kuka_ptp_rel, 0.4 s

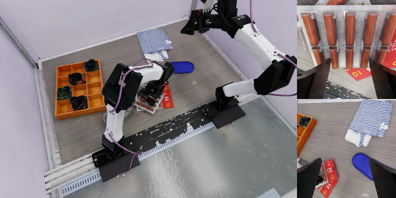R joints -1 60 64 -29 -24 9, 324 -237 306, 83 39 -40, 28 -91 -31, 90. L joints -63 110 75 -57 -18 -100, 175 13 37, 23 18 -96, 61 -79 0, 74. Camera -265 248 873, 47 -21 -86, -42 -91 0

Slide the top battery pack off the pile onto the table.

L: PTP_REL {A1 -0.08, A2 0.12, A3 0.72, A4 -0.88, A5 -0.08, A6 -0.12}
L: GRIP(61.1)
